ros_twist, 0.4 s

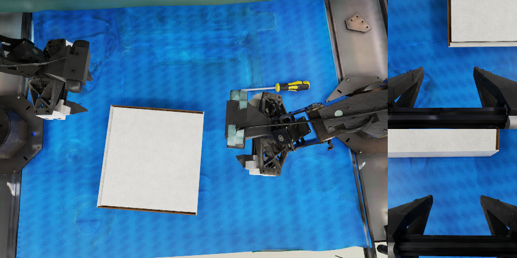R -70 -116 152, 6 41 -91, 99 -14 1, 61. L 53 217 149, -5 -36 -93, -99 14 0, 61. Camera -170 -7 771, 20 -1 -98, -6 -100 0

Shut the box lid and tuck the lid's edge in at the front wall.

right_twist: {linear: {x: 0.000, y: 0.000, z: -0.002}, angular: {x: 0.00, y: 0.00, z: 0.00}}
right_gripper: {position: 0.062}
left_twist: {linear: {x: 0.000, y: 0.000, z: 0.000}, angular: {x: 0.00, y: 0.00, z: 0.00}}
left_gripper: {position: 0.062}
